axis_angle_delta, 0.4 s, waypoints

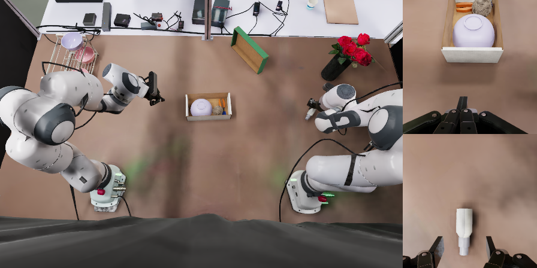R 399 -613 86, 21 -14 -97, -56 -83 0, 61. L 423 253 131, 4 -53 -85, -100 -8 0, 0. Camera -147 4 1219, 32 2 -95, 3 -100 -1

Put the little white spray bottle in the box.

right position: 1.9 -0.7 -5.4; rotation: 0.36 0.22 -0.91 1.7; gripper: 5.7
left position: 0.0 0.0 0.0; rotation: 0.72 -0.59 0.35 0.1; gripper: 0.0
